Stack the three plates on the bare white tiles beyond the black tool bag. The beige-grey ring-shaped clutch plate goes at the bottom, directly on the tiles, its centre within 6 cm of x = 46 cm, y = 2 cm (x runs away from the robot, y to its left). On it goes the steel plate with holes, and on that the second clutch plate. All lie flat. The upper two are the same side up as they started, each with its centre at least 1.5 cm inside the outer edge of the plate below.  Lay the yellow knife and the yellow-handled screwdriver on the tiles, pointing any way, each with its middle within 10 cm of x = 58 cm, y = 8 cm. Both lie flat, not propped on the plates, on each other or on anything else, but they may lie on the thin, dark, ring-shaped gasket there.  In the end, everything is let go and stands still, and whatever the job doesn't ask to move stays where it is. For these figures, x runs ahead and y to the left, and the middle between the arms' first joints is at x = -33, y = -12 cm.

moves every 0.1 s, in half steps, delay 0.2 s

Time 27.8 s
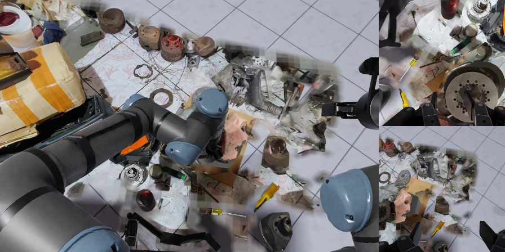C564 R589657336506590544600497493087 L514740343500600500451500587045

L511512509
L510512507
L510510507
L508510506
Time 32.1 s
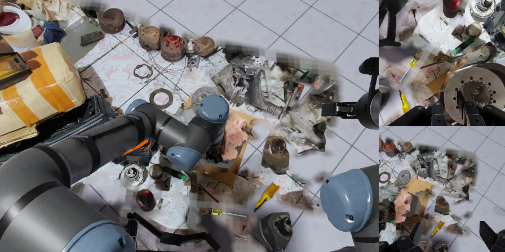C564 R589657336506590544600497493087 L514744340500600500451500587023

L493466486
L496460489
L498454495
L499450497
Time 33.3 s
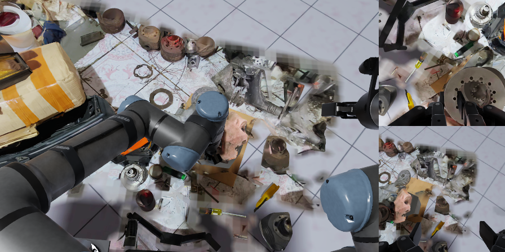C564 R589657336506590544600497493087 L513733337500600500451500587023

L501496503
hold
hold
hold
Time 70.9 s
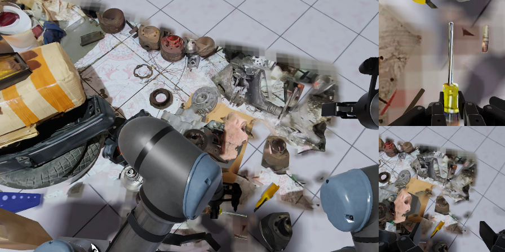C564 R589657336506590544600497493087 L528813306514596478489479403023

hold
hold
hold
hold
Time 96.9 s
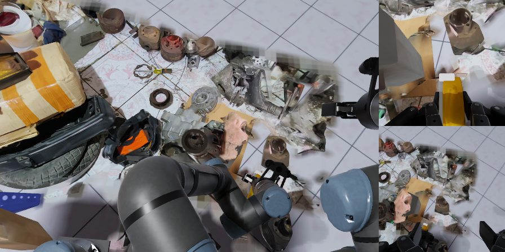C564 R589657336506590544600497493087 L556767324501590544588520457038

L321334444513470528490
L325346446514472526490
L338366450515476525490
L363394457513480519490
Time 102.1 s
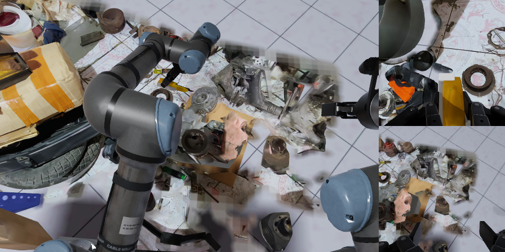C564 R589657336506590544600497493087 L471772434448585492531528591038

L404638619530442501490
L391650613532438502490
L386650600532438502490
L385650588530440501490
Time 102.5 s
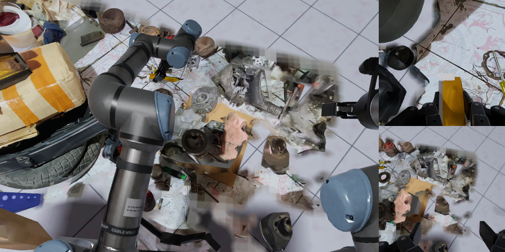C564 R589657336506590544600497493087 L460788449450586490509516598038

L392636574528446502490
L415606551522458501490
L443570533514472502490
L466542517508484502490
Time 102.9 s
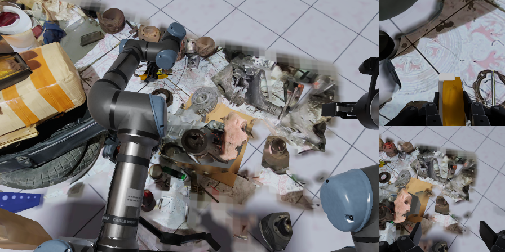C564 R589657336506590544600497493087 L447805459452587489485504599038

L482522510504490500490
L489510504
L495504502
hold
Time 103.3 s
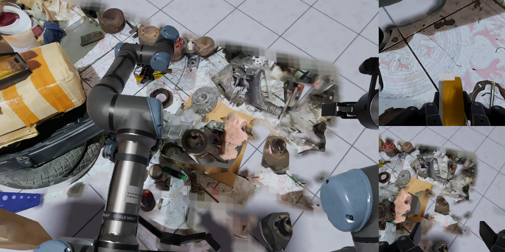C564 R589657336506590544600497493087 L443810461453587489478500598038

hold
hold
hold
hold
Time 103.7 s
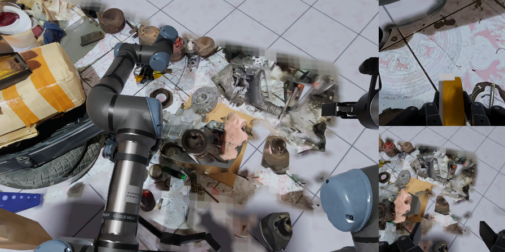C564 R589657336506590544600497493087 L443810461453588489477500597038

L501512498
L500522500
L500534500
L502540501
L502532501
L500528500
L500526500
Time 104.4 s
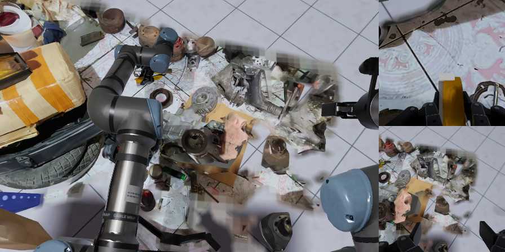C564 R589657336506590544600497493087 L443814461453588489477500597038

L502524501
L501524503
L501518503
L501512503
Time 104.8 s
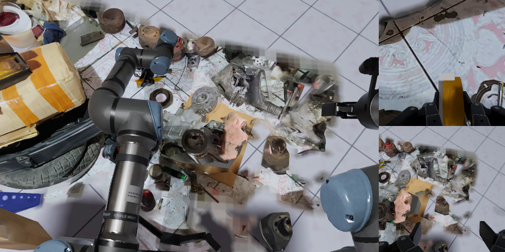C564 R589657336506590544600497493087 L443817461453588489477500597038

L500506500500502500523
L500504500500502500523
L500502500500502500523
L501500498500500500523
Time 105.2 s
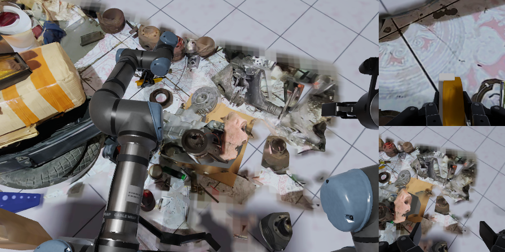C564 R589657336506590544600497493087 L443818461453588489477500597038

L500500500500500500521
hold
hold
hold
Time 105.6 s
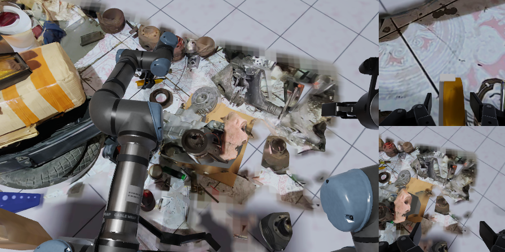C564 R589657336506590544600497493087 L443819461453588489478500598060

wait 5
L500490500
L500482500
L500474500
L500466500
L500464500
L501462498
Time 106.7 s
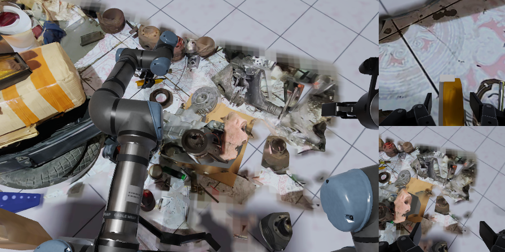C564 R589657336506590544600497493087 L443816461453588489478500597060

L501462498
L501460498
L500470500
L500478500
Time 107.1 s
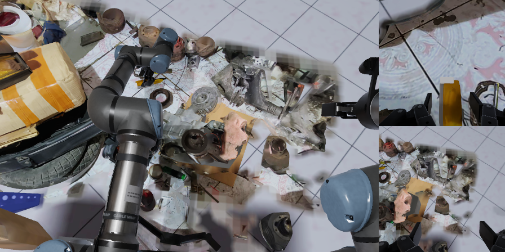C564 R589657336506590544600497493087 L443812461453588489478500597060

L500488500
L500494500
L500496500
hold
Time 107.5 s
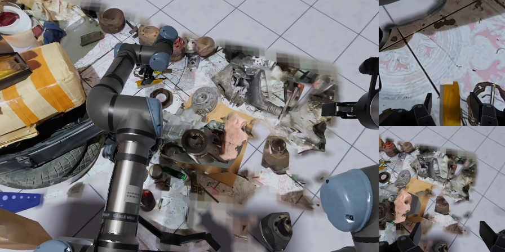C564 R589657336506590544600497493087 L443810461453588489478500597060

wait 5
L506470478494498495500
L519402425478492481500
L531332365462484467500
L535312342459482464500
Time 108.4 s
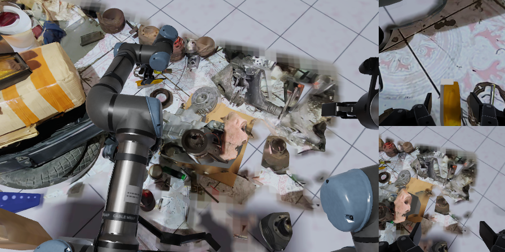C564 R589657336506590544600497493087 L444808460454588488477502597060

L528348367468484470500
L518398407478488481500
L511444448487494490500
L505472474494496495500
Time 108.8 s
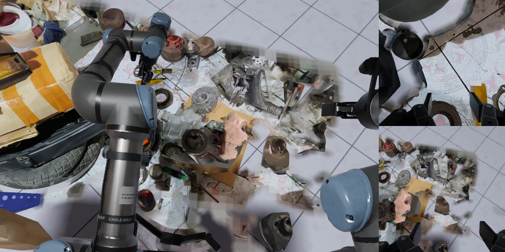C564 R589657336506590544600497493087 L447787443468590471472520594060

L501488487
L500494496
hold
hold
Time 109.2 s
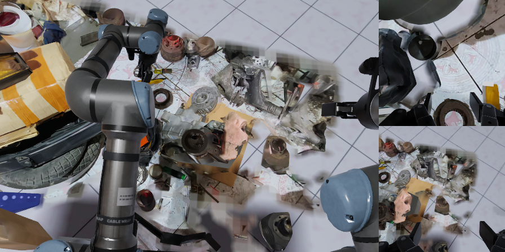C564 R589657336506590544600497493087 L448784440470590468472523593060

hold
hold
hold
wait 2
L500504500
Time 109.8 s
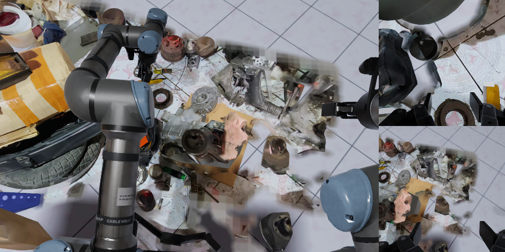C564 R589657336506590544600497493087 L448784440470590468471523593060

L501504498
L501504498
hold
hold
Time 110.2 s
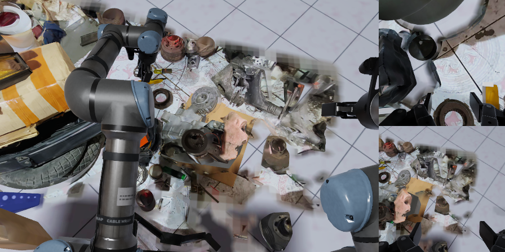C564 R589657336506590544600497493087 L448784440470590468471523593060

hold
hold
hold
hold
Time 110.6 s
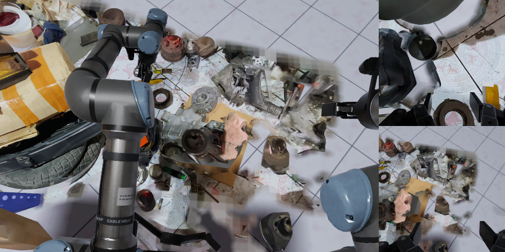C564 R589657336506590544600497493087 L448784440470590468471523593060

hold
hold
hold
hold
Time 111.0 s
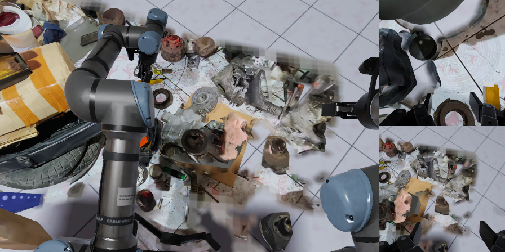C564 R589657336506590544600497493087 L448784440470590468471523593060

hold
hold
hold
hold
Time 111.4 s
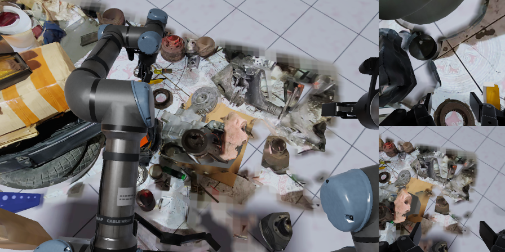C564 R589657336506590544600497493087 L448784440470590468471523593060

done
